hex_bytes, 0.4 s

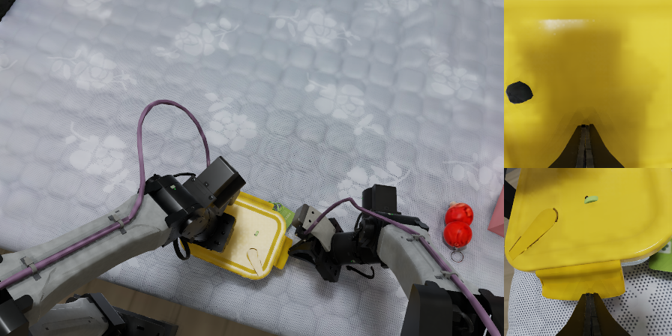R 84 756 135, -77 63 6, 36 36 86, 0. L -73 734 168, 15 99 6, 91 -12 -39, 0. Camera 806, 0 92 38, 100 0 0

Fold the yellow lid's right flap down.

87C7F68768017FD7F9FFF800800800800800800FFF
